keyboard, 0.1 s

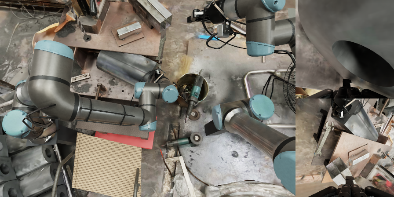R 167 623 537, -57 72 39, -82 -50 -28, 0. L 44 1009 465, -16 75 65, -22 -66 72, 0. Camera 1035, -1 95 31, 100 1 0

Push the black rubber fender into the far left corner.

R> x1 L> a2 w1
